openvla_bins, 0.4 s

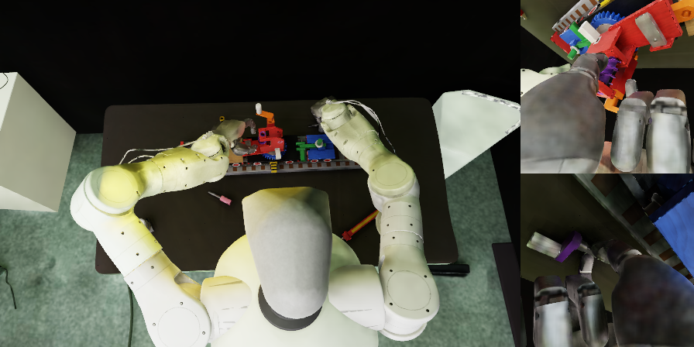R 213 -175 1422, 6 38 92, 7 92 -38, 5, tips -27 -90 192, -24 -99 192, -15 -76 99, 4 -80 92, 22 -87 79. L -23 -104 1229, 52 22 83, -13 -93 33, 39, tips -37 81 196, -35 128 196, -12 79 97, 5 80 91, 24 86 80. Camera 1301, -1 -32 -95

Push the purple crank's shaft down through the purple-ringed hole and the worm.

127 122 111 128 128 128 0 128 128 128 128 128 128 128 128 128 128 128 128 128 128 128 128 128 128 128 128 128 109 128 128 128 128 128 128 128 128 128 128 128 128 128 128 128
